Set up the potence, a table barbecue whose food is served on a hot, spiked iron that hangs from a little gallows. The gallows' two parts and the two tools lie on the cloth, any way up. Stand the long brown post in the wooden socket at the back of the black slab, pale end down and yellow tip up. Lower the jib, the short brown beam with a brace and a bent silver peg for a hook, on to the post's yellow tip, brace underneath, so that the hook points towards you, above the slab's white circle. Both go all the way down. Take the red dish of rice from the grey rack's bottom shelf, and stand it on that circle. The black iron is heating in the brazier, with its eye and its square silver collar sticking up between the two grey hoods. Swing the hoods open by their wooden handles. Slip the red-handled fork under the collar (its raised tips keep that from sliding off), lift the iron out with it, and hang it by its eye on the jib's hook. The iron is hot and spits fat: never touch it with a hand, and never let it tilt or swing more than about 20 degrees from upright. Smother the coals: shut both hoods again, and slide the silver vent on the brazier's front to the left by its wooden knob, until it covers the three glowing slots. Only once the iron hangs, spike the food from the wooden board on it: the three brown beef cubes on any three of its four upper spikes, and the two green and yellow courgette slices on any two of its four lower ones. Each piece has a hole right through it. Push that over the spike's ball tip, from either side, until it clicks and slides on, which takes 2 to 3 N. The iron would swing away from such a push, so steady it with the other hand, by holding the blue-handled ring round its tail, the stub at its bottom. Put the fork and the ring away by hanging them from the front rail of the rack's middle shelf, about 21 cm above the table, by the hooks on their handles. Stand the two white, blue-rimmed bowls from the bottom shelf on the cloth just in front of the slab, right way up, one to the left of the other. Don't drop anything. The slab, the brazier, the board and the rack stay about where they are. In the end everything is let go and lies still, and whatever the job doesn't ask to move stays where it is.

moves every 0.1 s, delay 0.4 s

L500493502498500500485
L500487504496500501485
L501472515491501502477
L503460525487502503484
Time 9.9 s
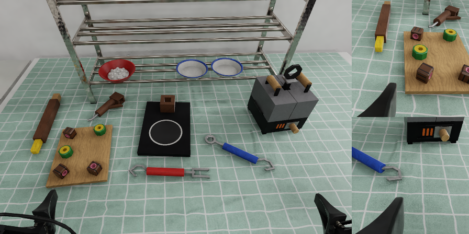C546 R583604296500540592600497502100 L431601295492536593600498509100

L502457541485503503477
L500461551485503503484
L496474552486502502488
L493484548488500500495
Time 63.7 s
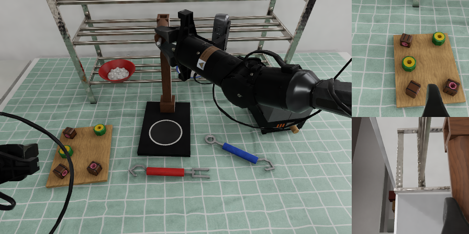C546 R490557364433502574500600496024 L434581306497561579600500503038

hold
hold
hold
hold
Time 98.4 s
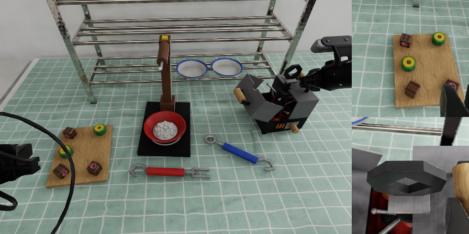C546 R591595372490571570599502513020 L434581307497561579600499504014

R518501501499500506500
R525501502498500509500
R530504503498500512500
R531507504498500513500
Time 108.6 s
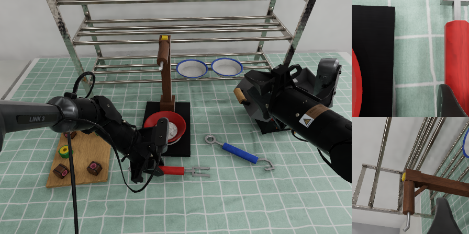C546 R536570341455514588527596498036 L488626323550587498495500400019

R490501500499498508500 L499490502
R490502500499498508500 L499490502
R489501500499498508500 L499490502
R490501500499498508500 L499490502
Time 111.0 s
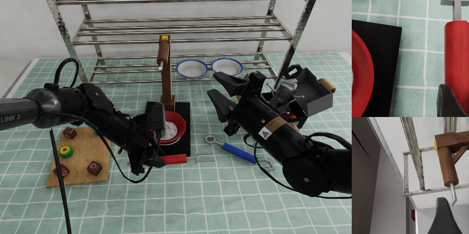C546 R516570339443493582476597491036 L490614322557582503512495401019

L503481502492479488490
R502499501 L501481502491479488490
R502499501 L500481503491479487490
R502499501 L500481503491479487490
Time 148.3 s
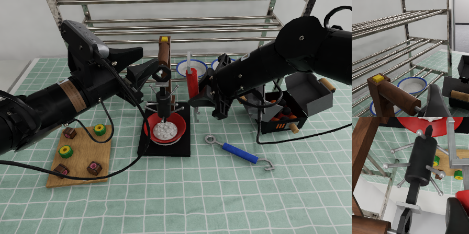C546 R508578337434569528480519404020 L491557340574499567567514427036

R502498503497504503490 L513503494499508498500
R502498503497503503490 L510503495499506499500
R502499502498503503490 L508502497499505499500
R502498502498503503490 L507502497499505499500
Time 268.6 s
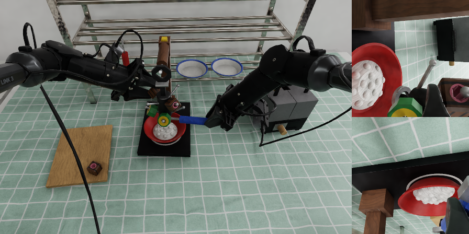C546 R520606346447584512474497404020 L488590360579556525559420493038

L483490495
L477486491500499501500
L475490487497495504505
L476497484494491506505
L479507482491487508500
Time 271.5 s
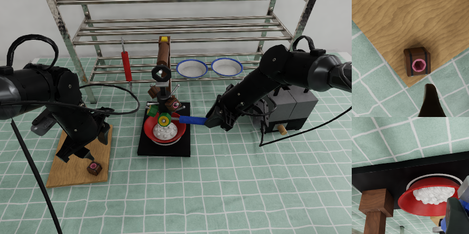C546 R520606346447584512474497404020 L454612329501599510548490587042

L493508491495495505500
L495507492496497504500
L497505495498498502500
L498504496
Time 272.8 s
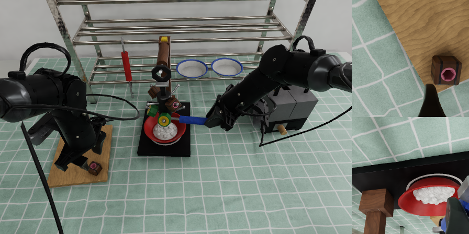C546 R520606346447584512474497404020 L451615325493600503539500592042

L499508502
L499517503
L498523504
L498524504
L499523504
L498516504
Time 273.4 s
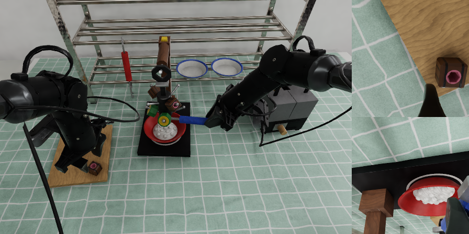C546 R520606346447584512474497404020 L450618324492600501539502592042

L498510504
L499504504
L499501503
L499500503
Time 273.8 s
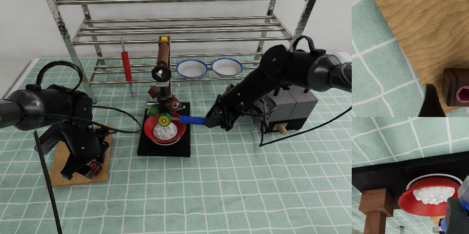C546 R520606346447584512474497404020 L450626324492600501540502592042

L499500502
L499500502501499500494
L499500502501499500494
L499500501500499500488
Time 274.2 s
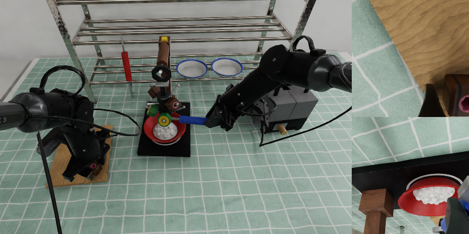C546 R520606346447584512474497404020 L450627325492600502540502592042

L500500500500500500488
L500500500500500500488
L500500500500500500488
L500499500500500500494
L500499500500500500494
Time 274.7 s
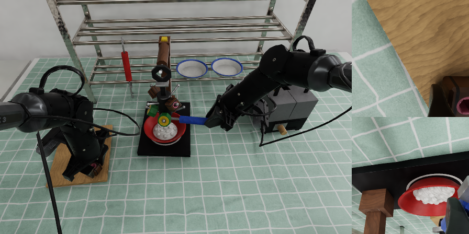C546 R520606346447584512474497404020 L450627325492600502539501592027

L500496500500500500494
L501491500500500500504
L503483501500499498500
L505474502501497496500
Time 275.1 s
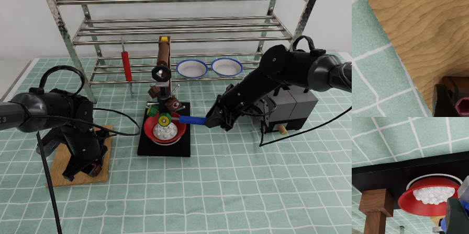C546 R520606346447584512474497404020 L450627325492600502539501592027

L511470505504494490500
L516470507505491485500
L521471509506489482500
L523472511507488480500
L524472511507487479500
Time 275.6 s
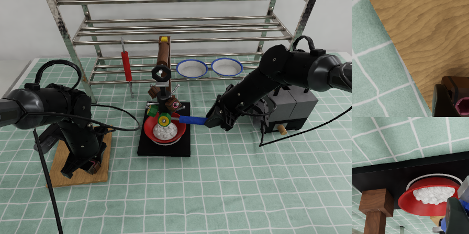C546 R520606346447584512474497404020 L450622326495600503536499593027

L524472512508487479500
L524471513508488479500
L524470514509488479500
L523471514509487479500
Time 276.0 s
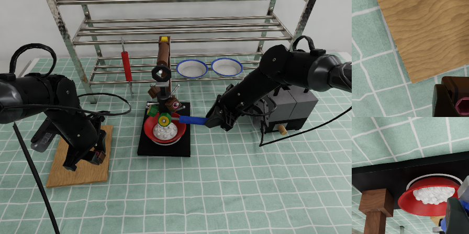C546 R520606346447584512474497404020 L456614329513599508521489597027

L523471513509487479500
L523472512508487480500
L523472512508487480500
L523472512508487479500
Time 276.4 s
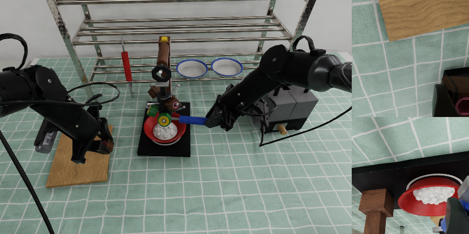C546 R520606346447584512474497404020 L462606333532593519503479598027

L523471512508487479500
L522470512509487479500
L521470512509487479500
L521470512509487480500
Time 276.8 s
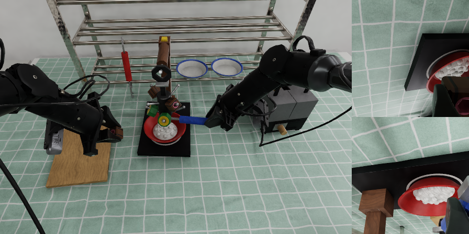C546 R520606346447584512474497404020 L469598336547583531483474595027

L522470512508487480500
L519475510507490484500
L514481508505493489500
L511486507504496492500
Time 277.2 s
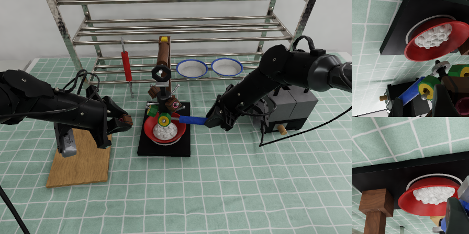C546 R520606346447584512474497404020 L474591340557569545463473589027

L510488506504497494500
L508491503503498495500
L507495503502499497500
L507497504
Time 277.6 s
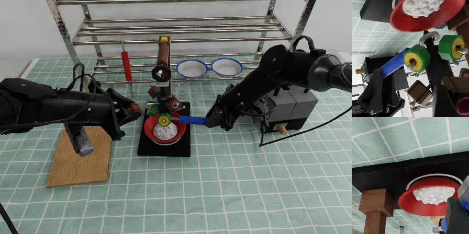C546 R520606346447584512474497404020 L478586343561558554451475583027

L507497503
L505496503
L504495502
L504494502
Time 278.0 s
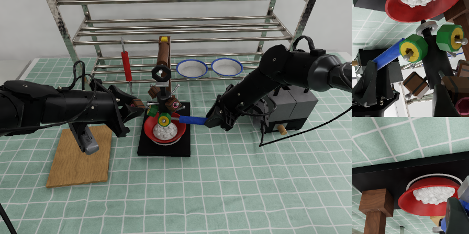C546 R520606346447584512474497404020 L480585344562556556448475582027

L504494502
L503494502
L503494502
L502496502
L501497501
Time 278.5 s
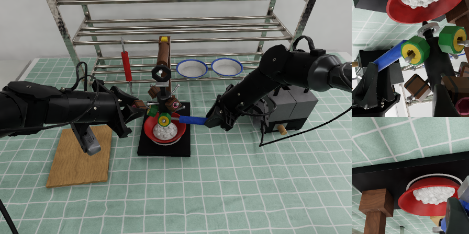C546 R520606346447584512474497404020 L480585344562556556448475582027

hold
hold
hold
L500501501
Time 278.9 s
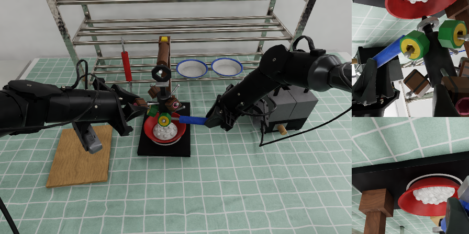C546 R520606346447584512474497404020 L481584345562555556448475582027

L501501501
L502501502500499499500
L503501502
L503501502
L502502502
L501502502
L502502502
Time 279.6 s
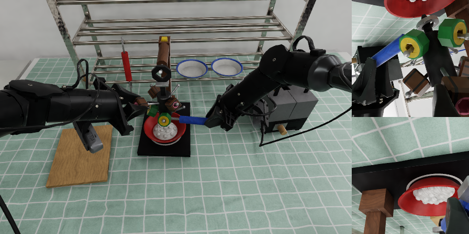C546 R520606346447584512474497404020 L482584345562554557448475581027

L502501502
L503501502
L503502502
L503502502
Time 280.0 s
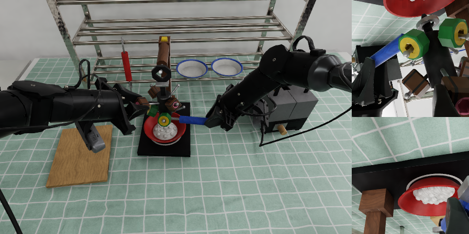C546 R520606346447584512474497404020 L482585346562554557447475581027

L503503503
L503503503
L503502503
L503502502
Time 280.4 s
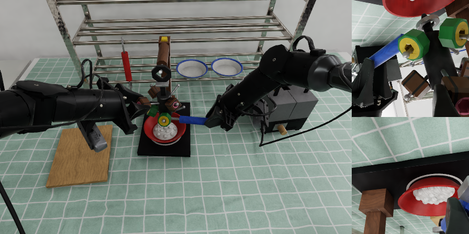C546 R520606346447584512474497404020 L483585346562554557447475581027

L502501501
hold
hold
hold
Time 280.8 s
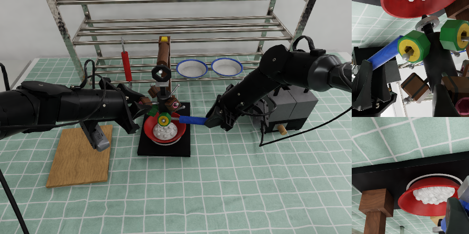C546 R520606346447584512474497404020 L484586348562554557447475581027

L501501500
L501501501
L503502502
L504502504
L505503504
L506504505
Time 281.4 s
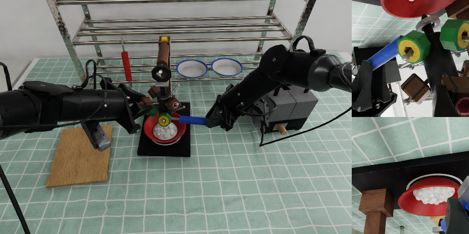C546 R520606346447584512474497404020 L484586348562554557447475581027

L506503503
L507503503500501499500
L506503503
L505503503
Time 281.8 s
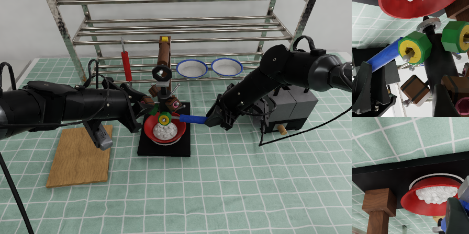C546 R520606347447584513472498404020 L485587349561554558447475581027

L504502502
L502501501
hold
hold
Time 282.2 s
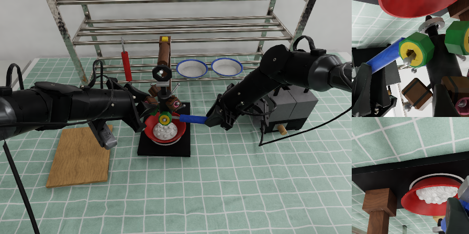C546 R520606347447584513473498404020 L487588350562554557447475581027

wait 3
L501500499499501500514
L501500499499501500511
L501500499499501500506
L501501498
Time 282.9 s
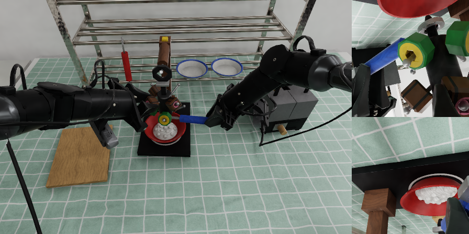C546 R520606347447584513473498404020 L487588351562554557447475581027

L501501498
hold
L496498497
L493496494
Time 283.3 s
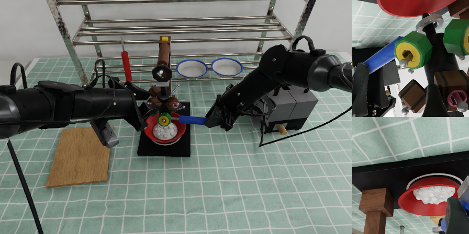C546 R520606346447584512474498403020 L487588351562554557447475581038

L487491487501500502500
L482488481502500503500
R500500501 L485492476504501508500
R500501500 L491498474507501512500
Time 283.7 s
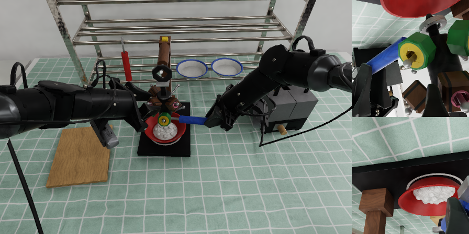C546 R520606346447584512474498403020 L487588350563554556448476582038

R499505500 L496502475510502516500
R499508500 L498504477514502518500
R500513500 L498501480517502517500
R501518501 L498498481518502517500
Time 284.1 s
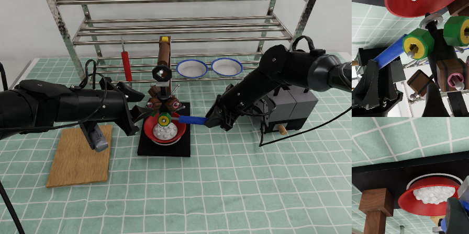C546 R520606346447584512474498403020 L484585343561556556452470583038

R506518499 L497495484520503517500
R511515498 L496493487520503516500
R520509496 L493493490520503516500
R528503495 L491493493520503517500
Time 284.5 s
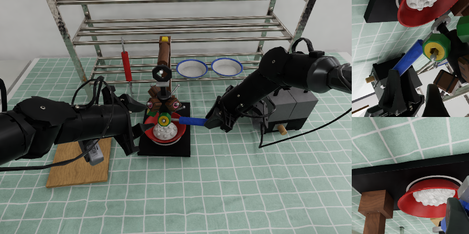C546 R520608346447584512474497403020 L486586334554557562463450578038

R535494494 L489493495521503518500
R536488493 L489492497521503518500
R525490495 L491494499515502513500
R518490493503496499490 L491493501514502513500
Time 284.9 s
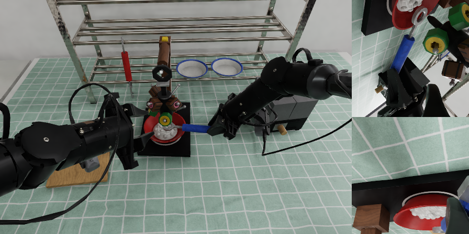C546 R524612344447584511475496403020 L486584329548553570477430568038

R515489492504493498490 L491493502516503515500
R508488493508488496490 L491492504518504518500
R502488494510484494490 L491491505520504518500
R496490495512481493490 L493490506520504519500
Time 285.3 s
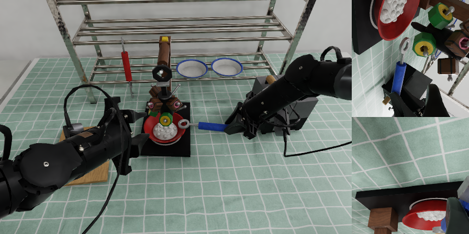C546 R533609343447584513474499403020 L485583328544547576492418556038

R493491496513480493490 L495490506520505519500
R492490497513480493490 L496491507518505518500
R493490499512482494490 L496494508516504516500
R495491500511485495490 L497496507513503514500
